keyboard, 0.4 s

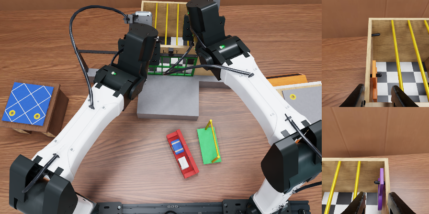R 108 636 488, 3 53 85, 100 1 -3, 25. L -51 640 421, 4 54 84, 100 0 -5, 25. Camera 893, 0 94 33, 100 0 0

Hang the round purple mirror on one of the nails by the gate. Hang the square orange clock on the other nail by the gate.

R> d3 f7 w14 x1 L> f8 w13 q1 x1
